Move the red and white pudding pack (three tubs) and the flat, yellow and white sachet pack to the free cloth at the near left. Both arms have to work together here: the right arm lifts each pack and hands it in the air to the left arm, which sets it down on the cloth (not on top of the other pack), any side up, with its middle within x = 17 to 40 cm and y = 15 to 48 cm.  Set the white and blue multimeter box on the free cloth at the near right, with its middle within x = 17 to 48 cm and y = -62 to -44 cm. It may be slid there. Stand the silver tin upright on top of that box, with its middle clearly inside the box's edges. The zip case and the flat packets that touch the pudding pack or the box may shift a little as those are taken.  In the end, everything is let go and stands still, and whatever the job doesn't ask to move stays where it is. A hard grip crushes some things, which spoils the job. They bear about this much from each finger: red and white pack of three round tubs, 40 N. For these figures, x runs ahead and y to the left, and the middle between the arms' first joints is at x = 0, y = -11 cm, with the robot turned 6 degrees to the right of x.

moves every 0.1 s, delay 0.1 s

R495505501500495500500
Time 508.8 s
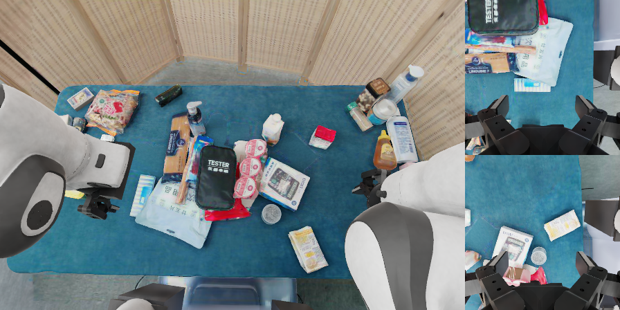C568 R564635274497600501486501401085e548552155 L438636288501600501488501401085e424552170

R490511503500491500500
R482520505500483500500
R476528507500478499500
R472535508500474499500
R471538509499473499500
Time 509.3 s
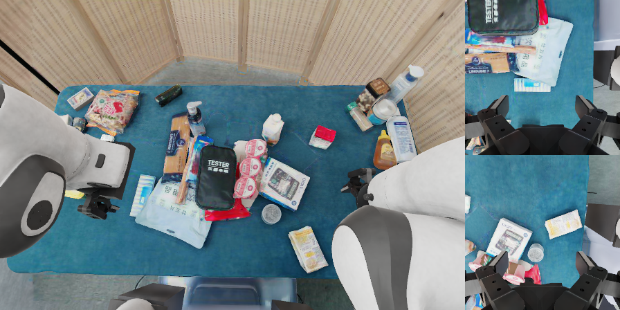C568 R561637275497600502498502400085e550552156 L438636288501600501488501401085e424552170

R471539509499472499500
R472539509499472499500
R472538509499472499500
R472538509499472499500
R472538509499472499500
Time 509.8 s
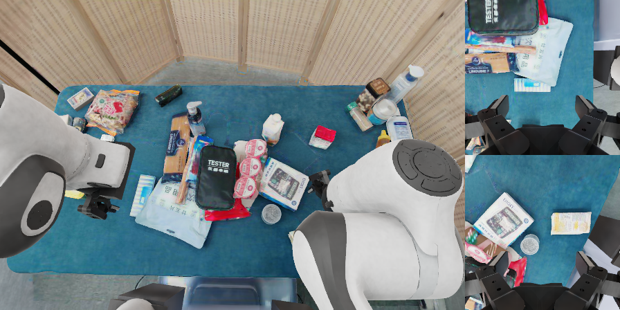C568 R549650278498600501534502406085e554548164 L438636288501600501488501401085e424552170

R472538509499472499500
R473539508499472499500
R474539508499472499500
R477541507499472499500
R479541507499471499500
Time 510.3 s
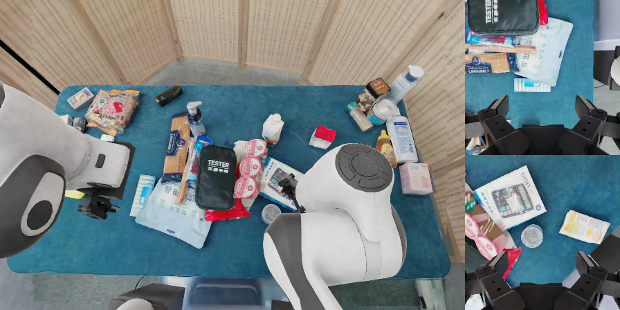C568 R538661281498600501564502423085e555545175 L438636288501600501488501401085e424552170

R482543506499471499500
R484544506499472499500
R487545505500472499500
R490546504500472499500
R494545503499473498500
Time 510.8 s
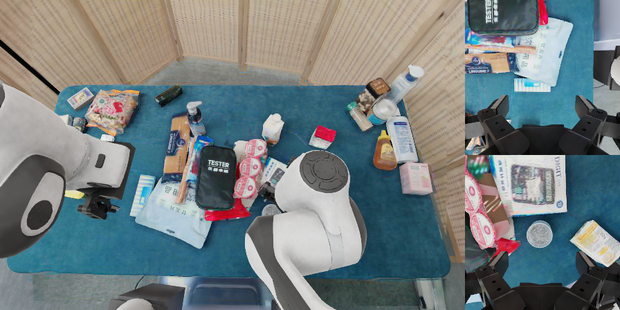C568 R531673283498600501586502449085e554544188 L438636288501600501488501401085e424552170

R497542501499476498500
R499537501499479498500
R500527501500486499500
R501523501500488499500
R502520501500489499500
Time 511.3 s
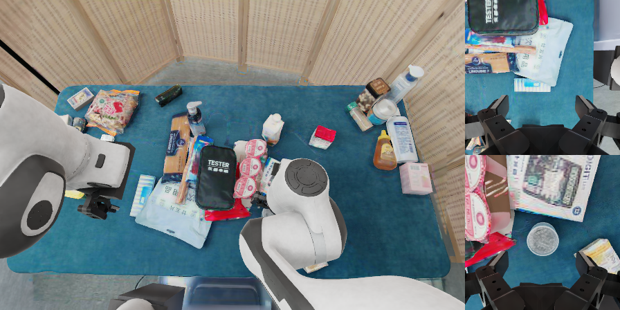C568 R529685284499600500596501472085e551544200 L438636288501600501488501401085e424552170

R502519500500489499500
R502518500500490499500
R502518500500491499500
R502518499500491499500
R502518499500492499500
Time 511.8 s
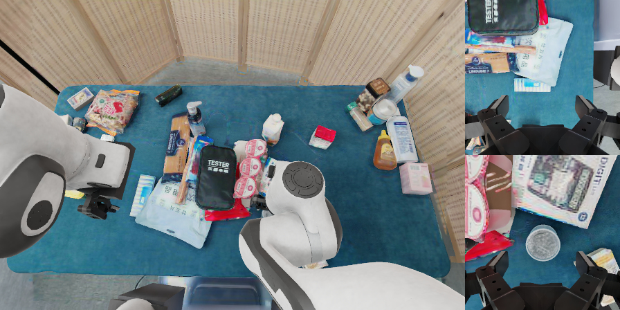C568 R529689284499600500598501482085e550545204 L438636288501600501488501401085e424552170

R502516499500493499500
R502513499500495499500
R503510499500496499500
R503508499
R503507499
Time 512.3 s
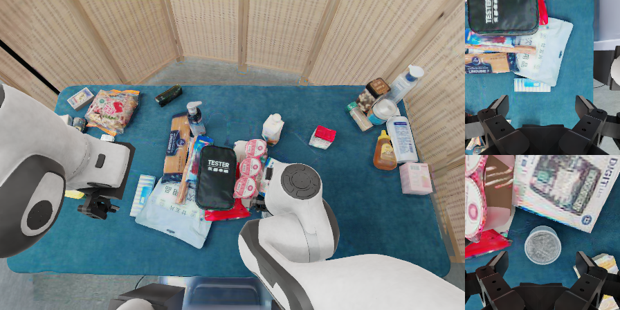C568 R529692284499600500599501487085e549546207 L438636288501600501488501401085e424552170

R502506499
R502506499
R502506499
R502506499
R502505499
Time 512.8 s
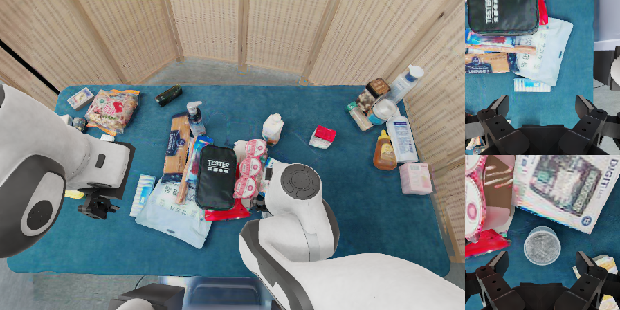C568 R529692284500600500599500488085e549546208 L438636288501600501488501401085e424552170

R502505499
R501504499
R501504499
R501504499
R501504499
R502504499
R501504499
R501504499
R501503499
R501502499
hold
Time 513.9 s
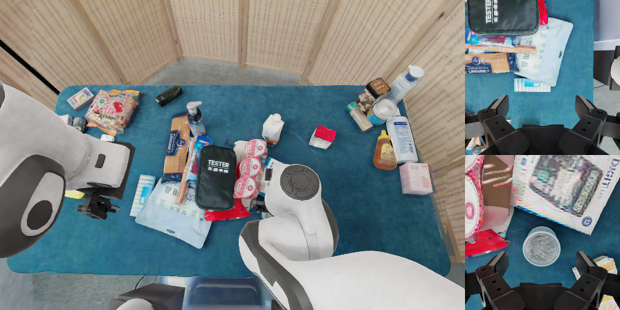C568 R530693284500600500599500489085e548546209 L438636288501600501488501401085e424552170

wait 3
R500507498
R499512498
R499518497
R498522497
R499528498
R499532500
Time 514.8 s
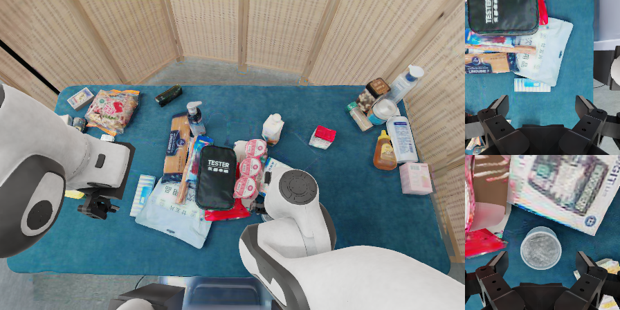C568 R530697283500600500599500489085e547547213 L438636288501600501488501401085e424552170

R499534501
R498534501
R497524502
R496514504
R495506506499501501460
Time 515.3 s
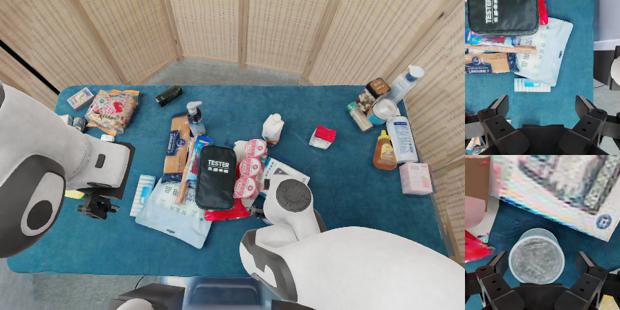C568 R530708281501600500599499490085e544551223 L438636288501600501488501401085e424552170

R495501507500501501460
R495499506500502501460
R495499505500502501460
R496500505500502501460
R496500504499502501460
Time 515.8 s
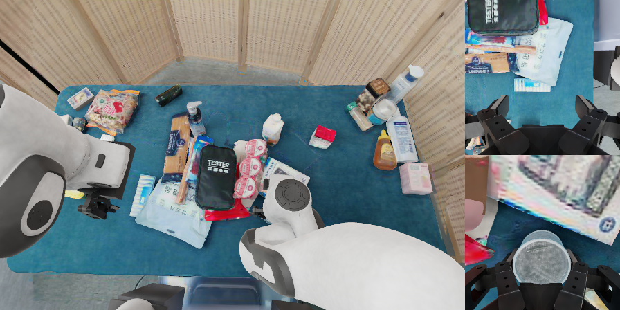C568 R530709282501600500600499490055e543552224 L438636288501600501488501401085e424552170

R496500504499502501460
R496500504499502501460
R496500504
R496500504
R496500503
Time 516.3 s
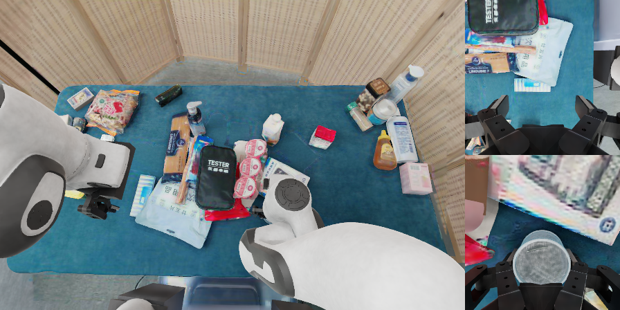C568 R530709282501600500599499490054e543552224 L438636288501600501488501401085e424552170

R498500502
R500486501
R501471500
R505450507499499500490
R508432514
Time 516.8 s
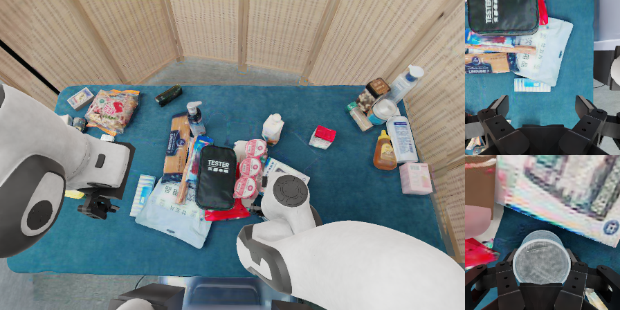C568 R529707283500600499599499489054e544551223 L438636288501600501488501401085e424552170

R515439526501495500490
R521453533502492500490
R525471538501490500490
R522487527499492499490
R521497530499492499490
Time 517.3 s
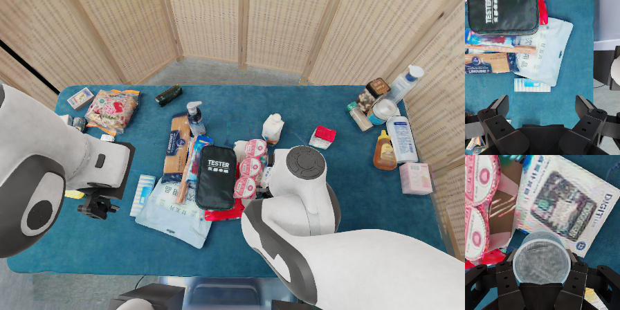C568 R532690295499600501600501495054e548547213 L438636288501600501488501401085e424552170

R519504532498492499490
R518507535498492499490
R515507530498493499490
R511513522498496499490
R507517513
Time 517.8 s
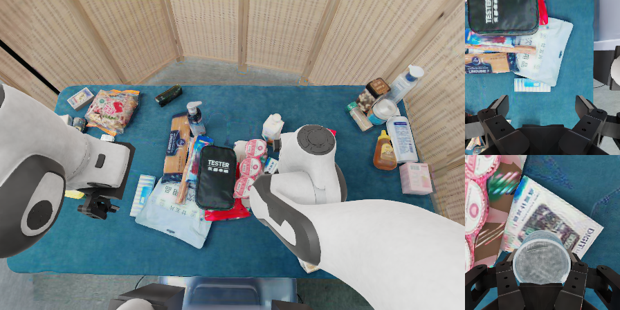C568 R538690305500600501600500504054e548549219 L438636288501600501488501401085e424552170

R505519506
R504517505
R504514505
R503509506
R503508505
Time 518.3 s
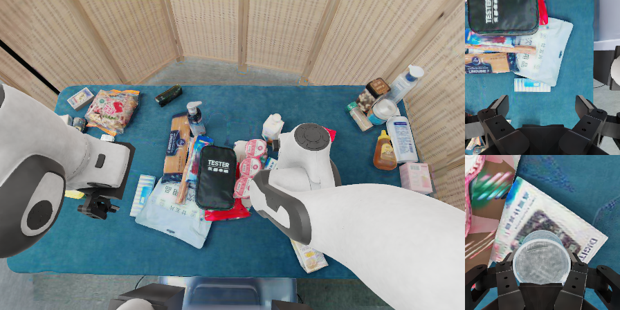C568 R539697307501600499600500506054e547552227 L438636288501600501488501401085e424552170

R503507505
R503507504
R502508504
R502505504
R502503504
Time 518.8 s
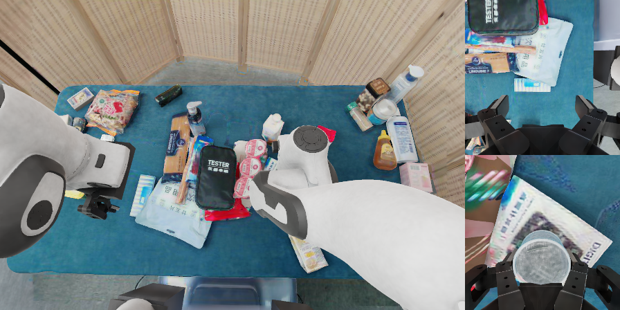C568 R539701307501600499600499506054e546554229 L438636288501600501488501401085e424552170

R502501504
R502501504
R502501504
R502501504
R502501503
R502501503
R501502502
hold
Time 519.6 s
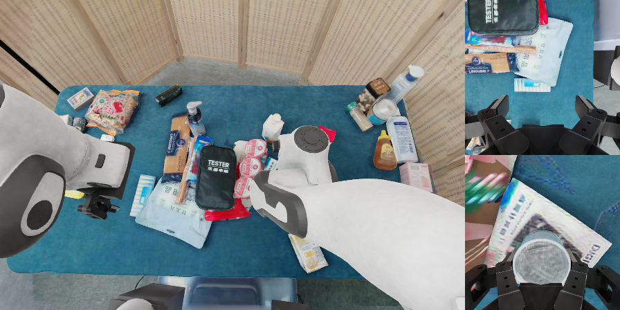C568 R540701308500600499600500506054e546554230 L438636288501600501488501401085e424552170

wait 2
R501501501500500500530
R501501501500500500530
R501501500500500500530
R500500500500500500523
R499499499500500500514
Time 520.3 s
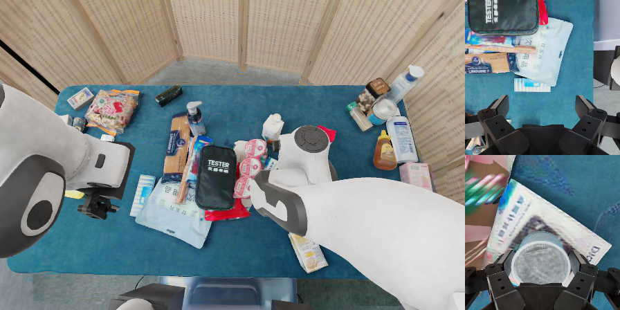C568 R540702308500600499600500506075e546555231 L438636288501600501488501401085e424552170

R499498499500500500505
R499497499
R499497499
R499497499
R499497499
R499498499
R500498499
R500498499
R500484499
R500470499
R503454488498498500500
R507441475495496499500
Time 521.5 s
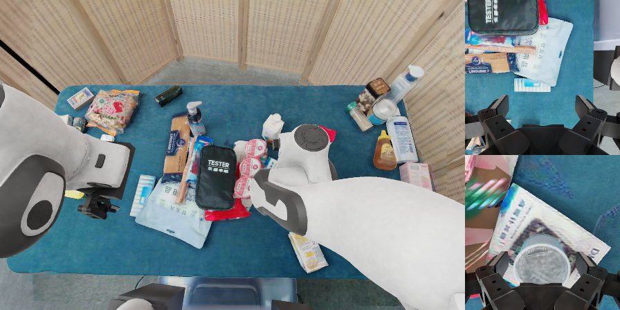C568 R540700310500600500600500506085e547554229 L438636288501600501488501401085e424552170

R512448460491493498500
R517461448489491497500
R521477440488490496500
R518488450491492496500
R519493450491492496500
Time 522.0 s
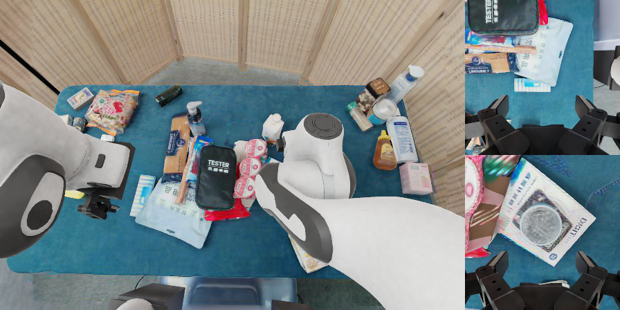C568 R542687299501599489599501514085e550548217 L438636288501600501488501401085e424552170

R519493448490491496500
R522492443488489496500
R519491453491492496500
R519495453490491496500
R520499451489490496500
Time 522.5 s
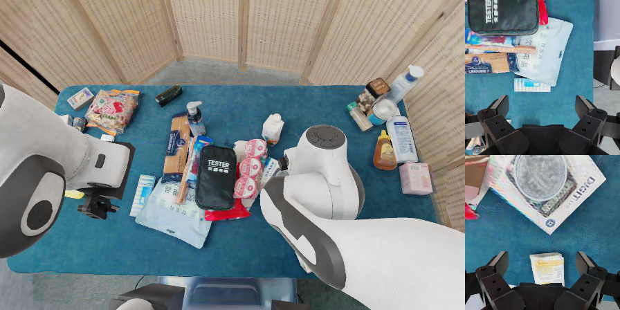C568 R546687286504598478597501523085e551546211 L438636288501600501488501401085e424552170

R521503449488489495500
R518502460491492496500
R516506467495495497500
R514509474498497498500
R513511477499498498500
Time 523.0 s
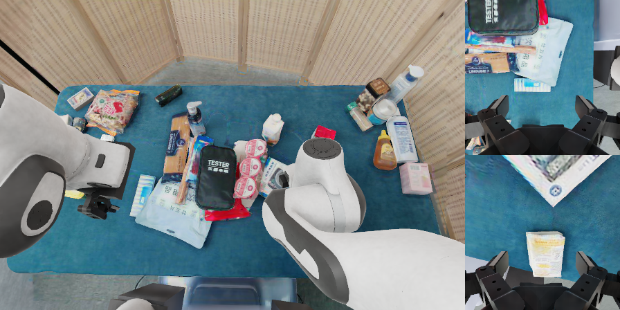C568 R549690273509594468595502531085e551546210 L438636288501600501488501401085e424552170

R513512480
R511511483
R511510485
R510510487
R510510488
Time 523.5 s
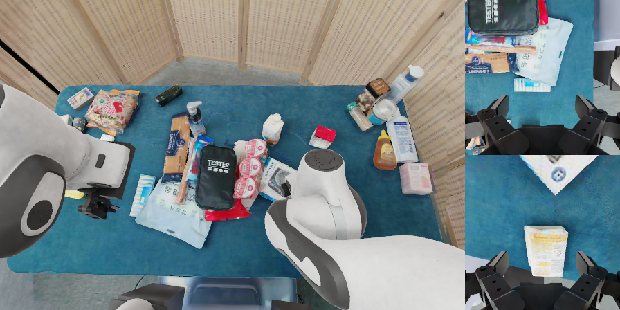C568 R551693269509594467595502532085e552546210 L438636288501600501488501401085e424552170

R510510489
R510510489
R510508490
R509505491
R509503493
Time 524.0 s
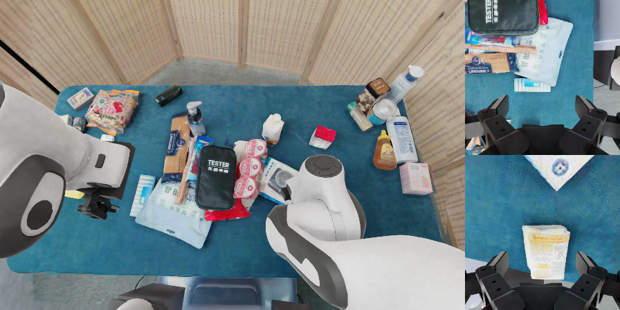C568 R551696267509594467595502532085e552546211 L438636288501600501488501401085e424552170

R508501494
R508501494
R508501494
R508501494
R508501494
R508501494
R507501494
R504500495
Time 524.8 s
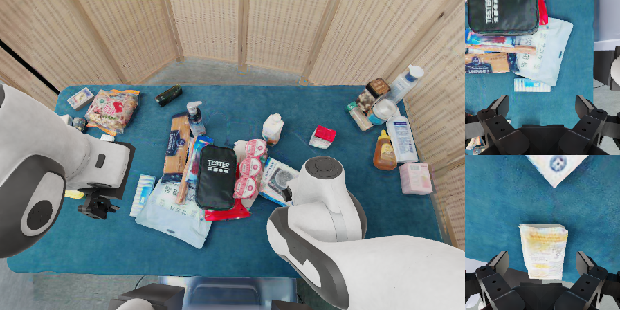C568 R553697266510594467594501533085e552546211 L438636288501600501488501401085e424552170

R501499497
R500498499
R499498500
R499498500
R499498499
R499498499
R499498499
R499498499
R499498499
R499498499
R499498499
R499498499
R499498500
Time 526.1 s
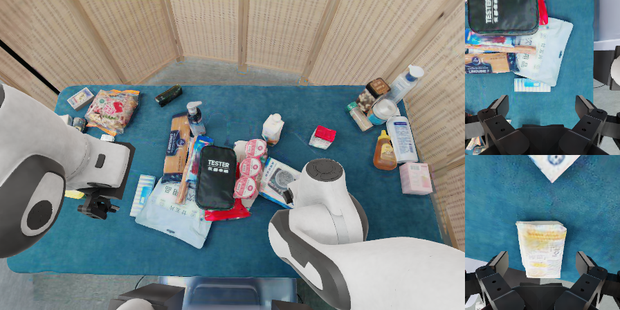C568 R554697265511594467594501533085e552546211 L438636288501600501488501401085e424552170

hold
hold
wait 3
R500504497
R502509494500499499500
R503515491
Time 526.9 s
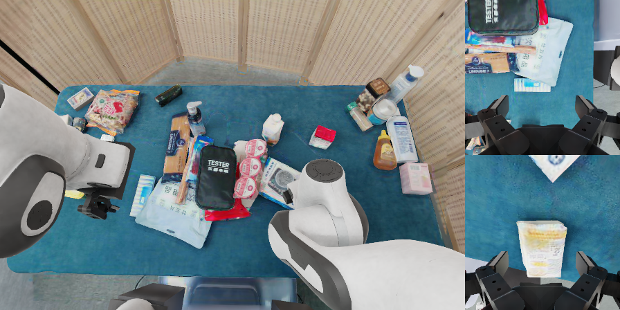C568 R553697265511594468594500533085e552546211 L438636288501600501488501401085e424552170

R504519490
R504525490
R505529491
R505531492
R506532493
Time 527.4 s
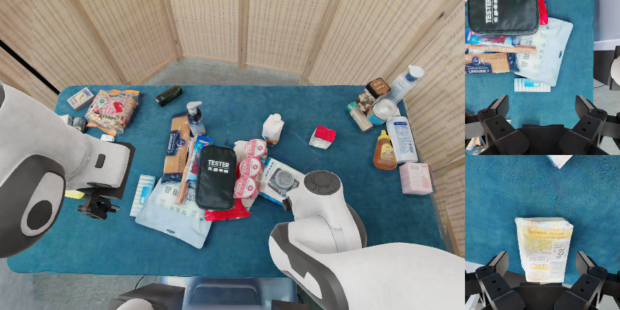C568 R554703261512594469594499534085e552547213 L438636288501600501488501401085e424552170

R505525496
R505517499
R504511501499500500460
R504507503499500500460
R504506504499500500460
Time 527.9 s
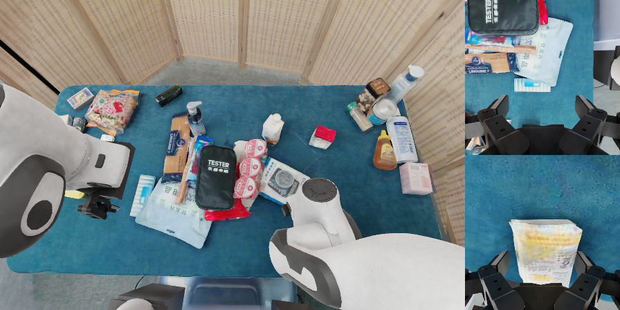C568 R555708259512594469594499534077e551549219 L438636288501600501488501401085e424552170

R504506503499500500460
R502506502499500500460
R502506502499500500460
R502506502499500500460
R503506502
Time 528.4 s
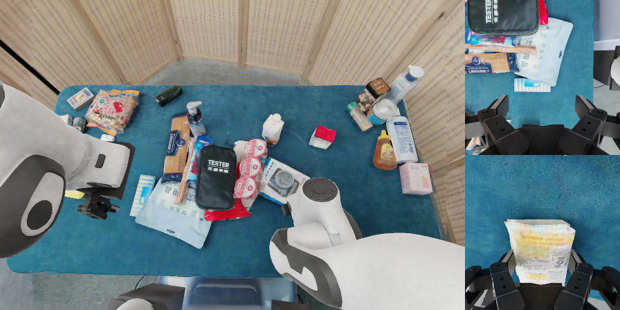C568 R555708259512594469594499534063e551549218 L438636288501600501488501401085e424552170

R503506502
R503506502
R503506502
R502491502
R502476502
R502476502
R502464502
R502456501
R501449499
